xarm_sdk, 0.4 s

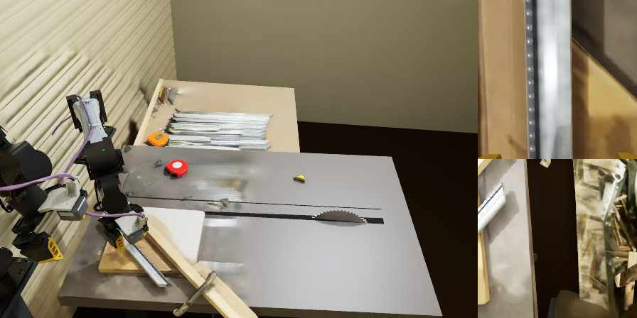R 274 -349 306, 48 0 -87, 0 -100 0, 93. L 301 -166 68, 25 -24 -94, -66 -75 1, 44. Camera 676 -855 958, -10 76 -64, 99 13 0
right.set_servo_cartesian([273.7, -348.9, 306.1, 180.0, -29.0, 0.1])
right.set_gripper_position(850)
left.set_servo_cartesian([300.7, -166.4, 68.4, 179.1, -20.1, -40.8])
left.set_gripper_position(402)

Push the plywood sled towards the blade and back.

left.set_servo_cartesian([314.2, -121.4, 96.2, 179.8, -18.7, -41.0])
left.set_gripper_position(446)
